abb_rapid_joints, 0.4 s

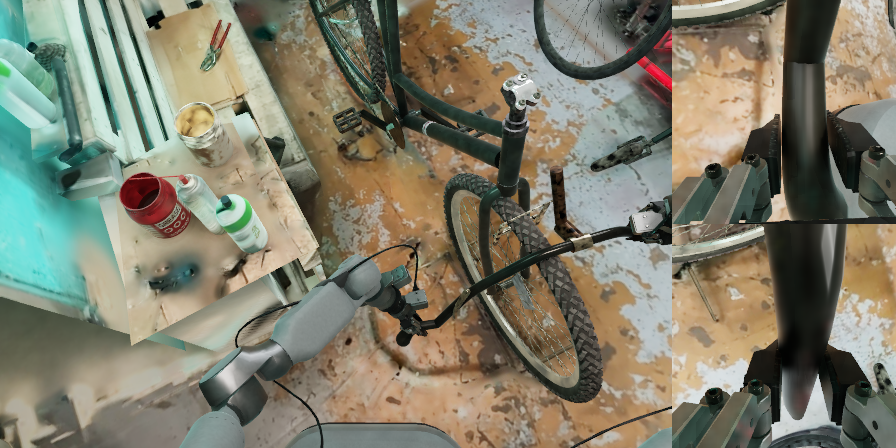R joints -2 32 -29 38 -12 30 -74, 530 -594 -11, 15 11 -98, 98 11 16, 23. L joints 34 -84 25 -57 2 39 58, 340 -138 -220, -26 -52 -81, -89 -19 41, 27. Camera 147 -9 997, 38 8 -92, 3 -100 -8
T_ROB_R: MoveAbsJ [-1.8,32.3,-28.9,38.5,-11.5,29.7,-74.0], vmax, fine, tool0;
T_ROB_R: g_MoveTo 23.5;
T_ROB_L: MoveAbsJ [33.8,-84.1,25.0,-57.1,1.5,39.2,57.9], vmax, fine, tool0;
T_ROB_L: g_MoveTo 27.2;

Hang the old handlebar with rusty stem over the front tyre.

T_ROB_R: MoveAbsJ [-1.8,32.5,-29.0,38.3,-11.5,29.7,-74.0], vmax, fine, tool0;
T_ROB_R: g_MoveTo 0.0;
T_ROB_L: MoveAbsJ [34.2,-83.8,25.0,-57.4,1.4,39.0,57.6], vmax, fine, tool0;
T_ROB_L: g_MoveTo 57.9;
